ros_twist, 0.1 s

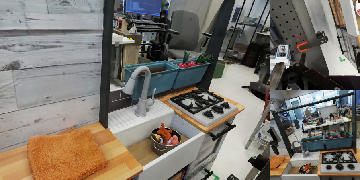R 359 -110 435, 4 6 -100, 96 -29 2, 90. Camera 314 394 519, 69 -57 -44, -58 -80 13

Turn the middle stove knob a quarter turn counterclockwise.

twist: {linear: {x: 0.070, y: -0.071, z: -0.070}, angular: {x: -0.04, y: 0.05, z: -0.34}}
gripper: {position: 0.090}
